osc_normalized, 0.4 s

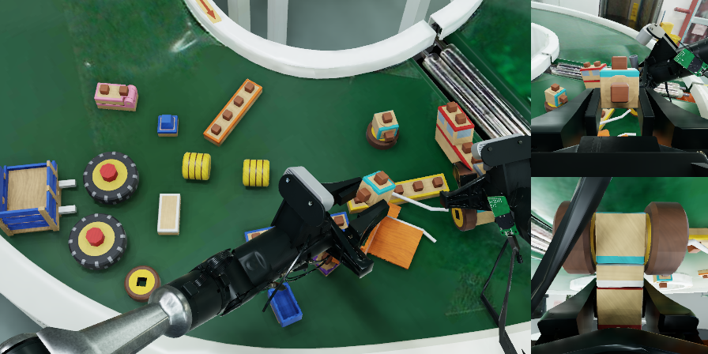R 535 -188 73, 70 33 -64, -42 91 1, 31. L 403 -40 182, 71 -68 -18, -66 -73 18, 31. Camera 10 22 1019, 42 9 -90, 20 -98 0

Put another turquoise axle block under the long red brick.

[-0.002, -0.020, -0.010, 0.006, 0.013, -0.020, 1.00, 0.000, 0.000, 0.000, 0.000, 0.000, 0.000, 1.00]
